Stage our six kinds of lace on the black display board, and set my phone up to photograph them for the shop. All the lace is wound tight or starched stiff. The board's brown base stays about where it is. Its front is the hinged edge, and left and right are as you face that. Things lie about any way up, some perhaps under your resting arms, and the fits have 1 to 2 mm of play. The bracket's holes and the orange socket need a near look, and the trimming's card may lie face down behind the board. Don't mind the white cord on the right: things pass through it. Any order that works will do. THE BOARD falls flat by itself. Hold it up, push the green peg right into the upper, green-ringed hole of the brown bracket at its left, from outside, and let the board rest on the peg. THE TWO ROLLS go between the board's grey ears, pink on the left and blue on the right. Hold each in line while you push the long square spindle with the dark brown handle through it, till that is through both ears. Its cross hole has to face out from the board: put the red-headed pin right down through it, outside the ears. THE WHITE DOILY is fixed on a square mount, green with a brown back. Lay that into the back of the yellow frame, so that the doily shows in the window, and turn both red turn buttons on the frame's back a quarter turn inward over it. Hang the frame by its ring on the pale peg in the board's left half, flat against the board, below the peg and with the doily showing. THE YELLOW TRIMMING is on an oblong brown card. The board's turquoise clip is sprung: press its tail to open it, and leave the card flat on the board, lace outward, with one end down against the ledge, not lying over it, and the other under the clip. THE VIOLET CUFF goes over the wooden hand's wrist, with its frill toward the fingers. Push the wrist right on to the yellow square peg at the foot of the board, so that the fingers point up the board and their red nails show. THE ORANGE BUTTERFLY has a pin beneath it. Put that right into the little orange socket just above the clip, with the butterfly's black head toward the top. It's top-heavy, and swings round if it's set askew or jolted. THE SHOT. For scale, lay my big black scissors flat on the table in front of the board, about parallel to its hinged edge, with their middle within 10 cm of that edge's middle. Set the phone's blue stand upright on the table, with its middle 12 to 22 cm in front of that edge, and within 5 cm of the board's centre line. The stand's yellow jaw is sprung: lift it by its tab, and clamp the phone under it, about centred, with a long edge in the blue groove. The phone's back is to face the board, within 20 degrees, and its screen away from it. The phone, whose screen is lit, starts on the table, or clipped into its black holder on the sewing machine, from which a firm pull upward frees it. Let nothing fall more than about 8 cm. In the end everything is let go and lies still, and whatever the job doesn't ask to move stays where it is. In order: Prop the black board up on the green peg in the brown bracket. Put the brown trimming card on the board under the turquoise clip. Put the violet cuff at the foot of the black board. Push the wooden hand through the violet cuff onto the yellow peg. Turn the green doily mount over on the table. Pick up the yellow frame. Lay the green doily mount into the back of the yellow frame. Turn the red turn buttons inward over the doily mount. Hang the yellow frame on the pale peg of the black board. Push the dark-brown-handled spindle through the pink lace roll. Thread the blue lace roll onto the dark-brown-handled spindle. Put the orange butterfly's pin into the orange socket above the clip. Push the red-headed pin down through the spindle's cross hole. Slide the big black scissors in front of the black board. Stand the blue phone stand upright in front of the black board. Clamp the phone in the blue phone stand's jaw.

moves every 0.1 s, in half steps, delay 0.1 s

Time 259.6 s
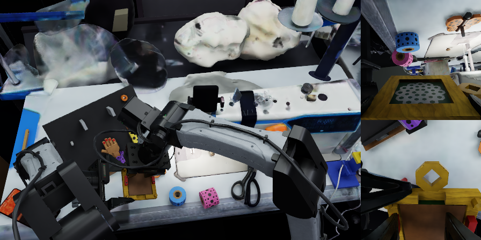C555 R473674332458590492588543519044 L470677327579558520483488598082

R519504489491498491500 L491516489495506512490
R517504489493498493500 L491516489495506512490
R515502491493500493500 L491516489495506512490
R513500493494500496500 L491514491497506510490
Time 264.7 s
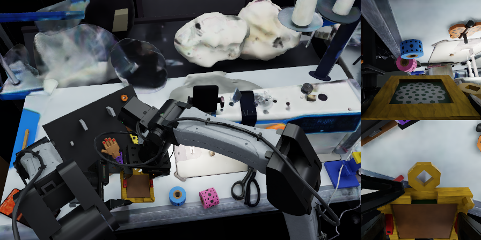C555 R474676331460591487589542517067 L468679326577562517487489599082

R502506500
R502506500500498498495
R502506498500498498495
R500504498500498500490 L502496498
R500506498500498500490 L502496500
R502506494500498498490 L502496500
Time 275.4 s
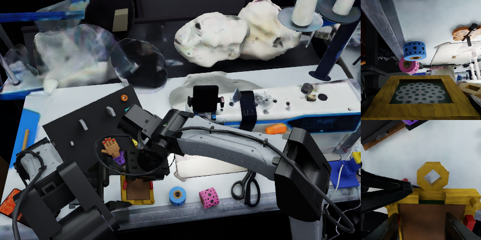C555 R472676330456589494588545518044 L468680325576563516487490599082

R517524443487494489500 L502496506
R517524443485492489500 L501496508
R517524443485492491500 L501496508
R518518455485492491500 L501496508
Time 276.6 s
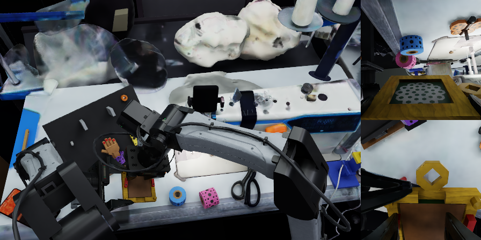C555 R473675331458590493588543519044 L469678326578560518485490598082

R518492501490498495500 L494508500500502506490
R514494499492498495500 L492508497499504508490
R512496499494500498500 L492510495497504508490
R508494499 L492510495497504508490
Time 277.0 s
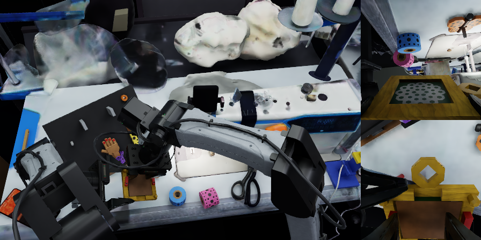C555 R474674331460591489589541519044 L470677326579559520484489598082

R508494501 L493510493497504508490
R506492500 L493510493497504508490
R504490502 L493510493497504508490
R496486504 L494510494498504506490
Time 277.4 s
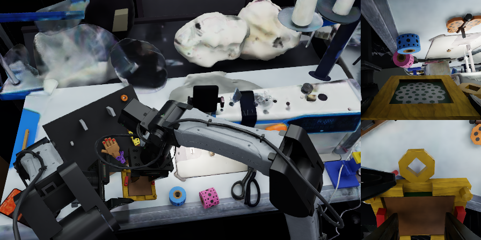C555 R476676329463592487590539518044 L469677326578559520484488598082

R494484506502500506500 L494510494498504506490
R494486506504500506500 L496508496
R494486506504500506500 L498506498
R494486506504500504500
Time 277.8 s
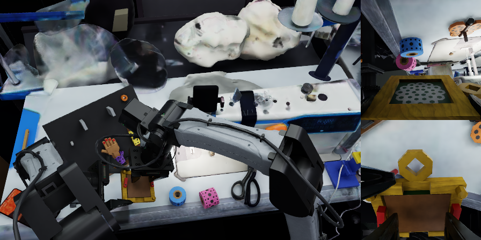C555 R476676329463592486590539518043 L469678326577562518486489598082

R496486504
R496488504
R498490502
R498492502
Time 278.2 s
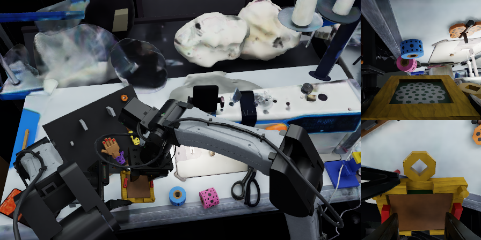C555 R476675330462592486590540518043 L469679326576562517487489598082

R500492502
R500492502
R500494500
R500494500
R502496500
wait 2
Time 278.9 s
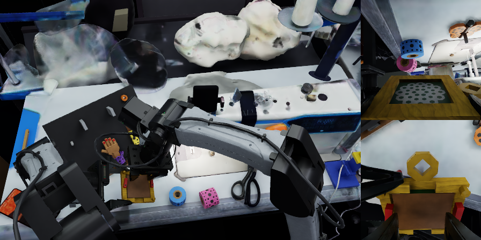C555 R475674330461591487589541519043 L469679326576562517487489598082

hold
hold
hold
R500504500500500500540
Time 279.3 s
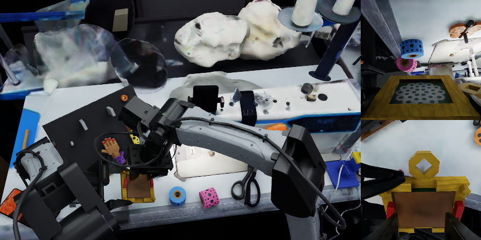C555 R475674330461591487589541519043 L469679326576562517487489598082

R500504500500500500540
R500504500500500500532
R502504498500500498511
R502504498498500498506
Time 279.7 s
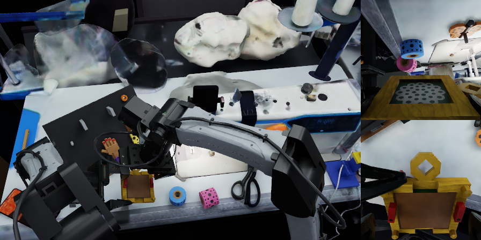C555 R475674330460591487589541519089 L469679326576562517487489598082

R504504498
R504504498
R502504498
R502504498
R504504498
R502504498
R502504500
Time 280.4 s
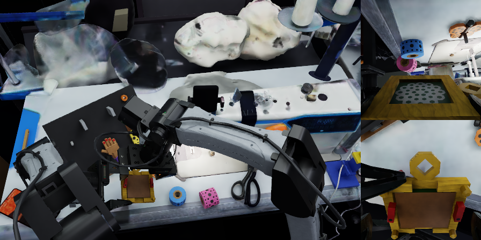C555 R475674330461591487589541519092 L469679326576562517487489598082

R500508502
R498512504
R496514506
R494518506
R491522507500502500500
R489526509
R491526507
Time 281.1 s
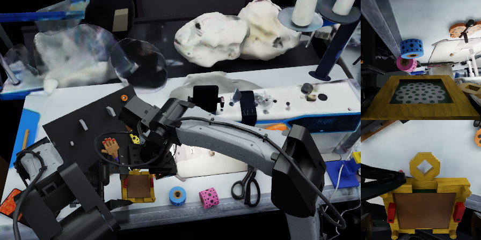C555 R475674330460591487589541519092 L469679326576562517487489598082

R493524507
R494526506500502498495
R496526506498502498495
R496526504498502498490
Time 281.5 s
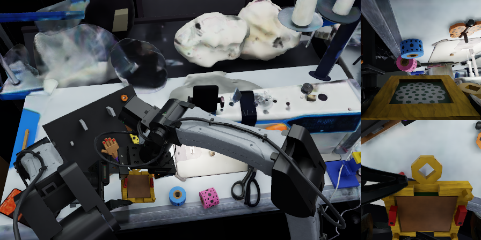C555 R475674331460591488589542519090 L469679326576562518487489598082

R496522504498502498490
R496520504498502498490
R498516502498502498490
R498510500498500498490
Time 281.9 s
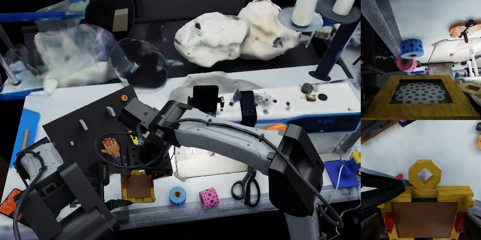C555 R474676331460591488589542519076 L469679326576562518487489598082

R498506500500500500492
R498504500
L502498498
L502496498
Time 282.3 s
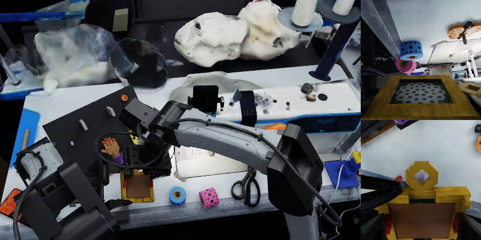C555 R474677331460591488589542518067 L468679326576563518487488598082

L502496498
L502496498
R500504498498500498495 L502496498
R500504498498500498495 L502496498
R500504498500500498490 L502496498
R502504498498500498490 L502496498
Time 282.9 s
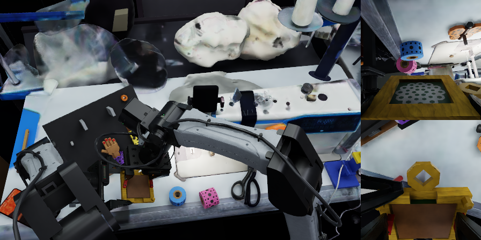C555 R474677331459590488589542518061 L468679326576563517487488598082

R504506498500500498490 L502496498
R506508496500502496491 L502496500
R507510493500502496491
R509512489500502494494
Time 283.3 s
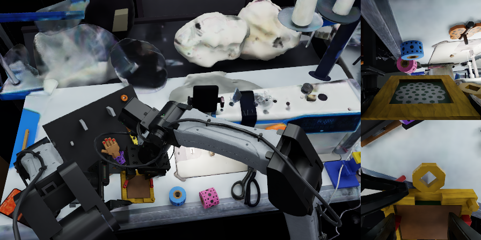C555 R473676331458590487588544518047 L469679326576563517487489598082

R509514485
R511516483500500494500 L502494500
R512516481500500494500 L502494502
R512516479500500494500 L504492504
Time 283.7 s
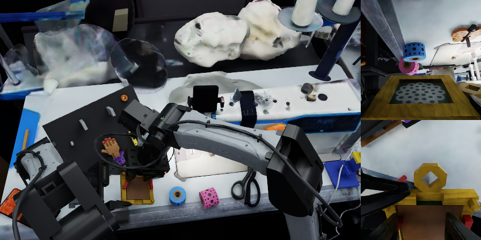C555 R472677331457589487588545517044 L468680325576564516488490599082

R512516473501498492500 L504492504
R513518467501498492500 L504492504
R513518461501496492500 L504492504
R512518455499496492500 L504492504
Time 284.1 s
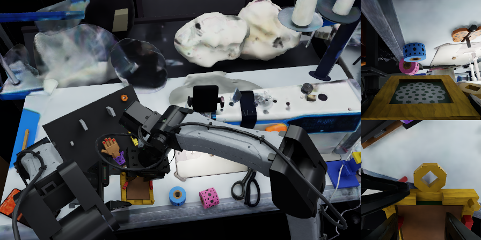C555 R472677331456589490588545516044 L468680325576564516488490599082

R514520449497494490500 L504492504
R515520443495494490500 L504492504
R515522439493492489500 L502492504
R515524433491490489500 L502494506
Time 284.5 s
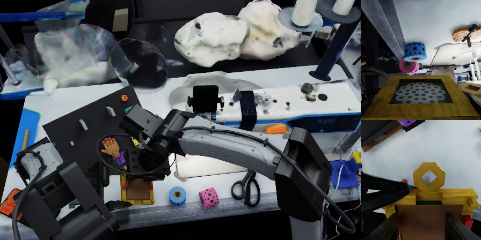C555 R473677330455589495588545516044 L468680325576563515488491599082

R515524435489490489500 L502494506
R515524437487488489500 L501494508
R513524437485488489500 L501496508
R513524437485486489500 L501496508
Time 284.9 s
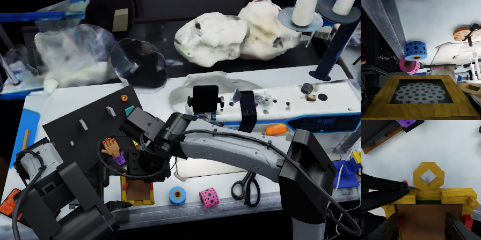C555 R473677330455589497588545515044 L468680325576563515487491599082

R514520447485486489500 L501496508
R515514457485486489500 L501496508
R515510465485486489500 L501496508
R514506473485486489500 L499496508
R514504481487486491500 L498498506
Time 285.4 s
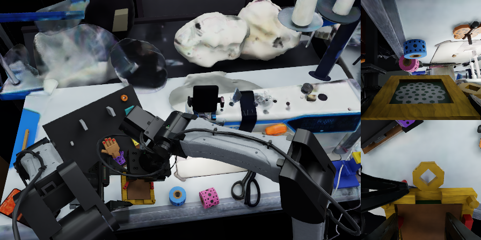C555 R473676330456590496588544515044 L469679325577562516486491599082

R511504483487486491500 L496502504
R511504485489488493500 L496504500
R513498491491490493500 L494506498
R516490499493492493500 L494508498500504506490
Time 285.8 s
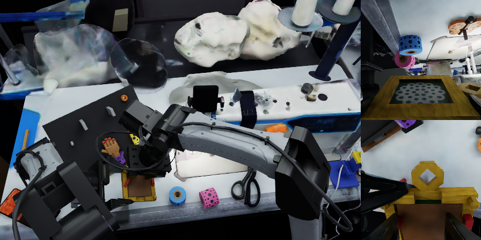C555 R474675331457590493589544516044 L469678326578560519485489598082

R514490497494492494500 L494508496498504506490
R513492493494492496500 L492510495498504506490
R511494489496494496500 L493512493495504508490
R509494491496494498500 L493512493495504508490
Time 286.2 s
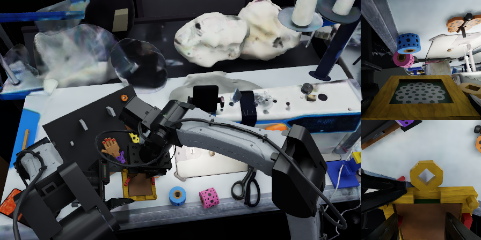C555 R474675332459591490589542517044 L470677326578559520485488598082

R505492492 L493512493496502506490
R502490494 L493510493496502506490
R496488496 L494510496498502506490
R492480499504498506500 L494510496496502504490
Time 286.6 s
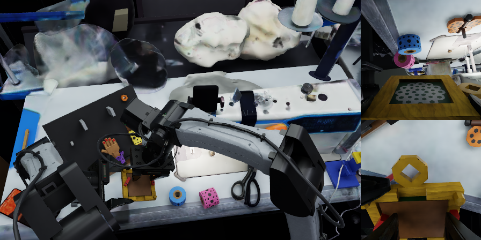C555 R477676331463592487591539517044 L469678326578560519485488598082

R492482501504498506500 L494510496
R494482504502500506500 L496508496
R494484502502500506500 L496508498
R494486502 L498506498
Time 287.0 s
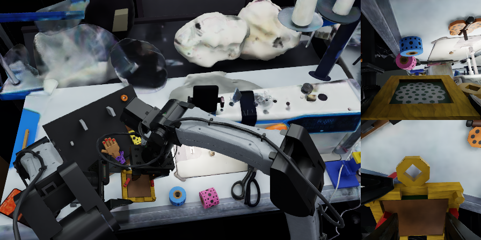C555 R476676331462592487590539517044 L469678326577561518486489598082

R496490500 L498506500
R498490500 L498504502
R498490502 L500504502
R498492502 L500504502
R498492500
R498492500
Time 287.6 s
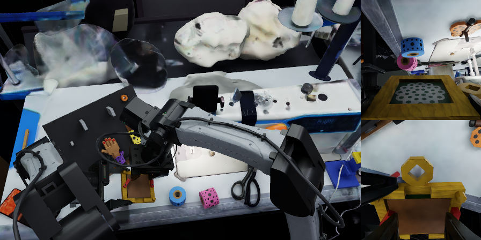C555 R476675331461591487590540518043 L469678326577562517487489599082

R500494500
hold
hold
hold
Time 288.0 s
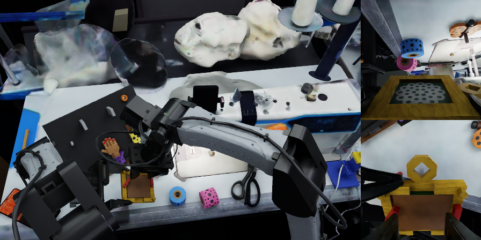C555 R476674331460591488589541518043 L469679326577562517487489599082

hold
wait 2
R502504498500500498540
R502504498500500498540
R502504500500500498532
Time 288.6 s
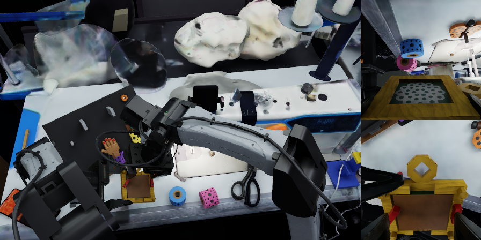C555 R476674331460591488589542518071 L469679326577562517487489599082

R502502500500500498511
R502502500500500498506
hold
hold
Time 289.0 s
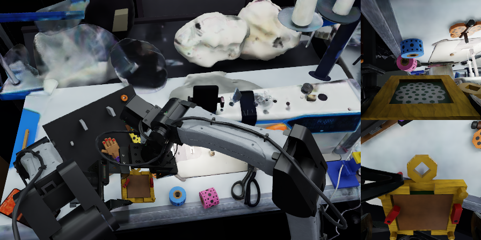C555 R476674331460591488589541518092 L469679326577562517487489599082

hold
hold
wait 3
R500504500508504503495
R500506498516508503495
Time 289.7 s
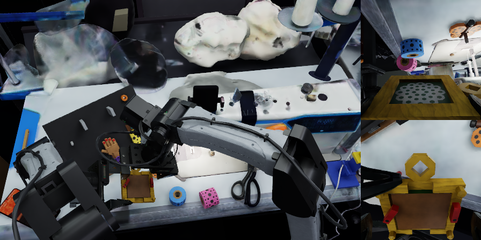C555 R476674331461591488589541518091 L469679326577562517487489599082

R500504498514506503500
R494496500512504505500
R489492507509504507500
R496496506506504504500
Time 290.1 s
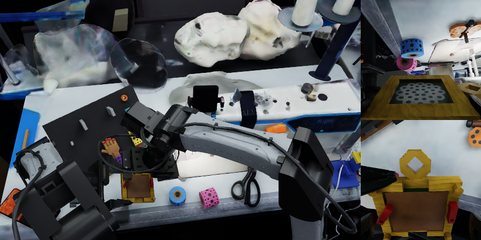C555 R477675330460592493590540518088 L469679326577562517487489599082

R496500502
R494504500
R492508499
R492510499
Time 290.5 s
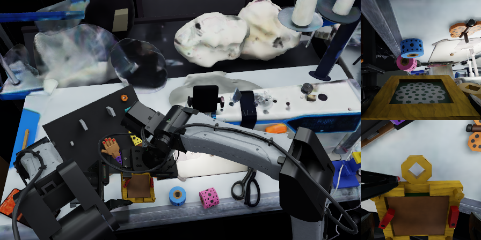C555 R476675331460591494590541517088 L469679326577562517487489599082

R492512499
R490516499
R492514497
R494514498
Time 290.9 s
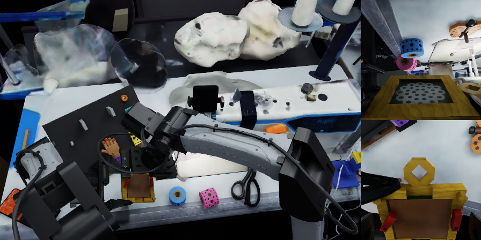C555 R475676331458591495589542517088 L469679326577561517486489599082

R496514498
R498516498
R498516498
R498514498
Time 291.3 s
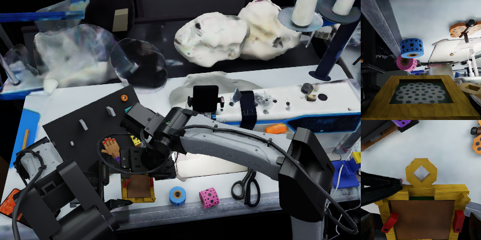C555 R475676331458591495589542518088 L469679326577561517486489599082

R498510498
R498508500
R500510500
R500508500
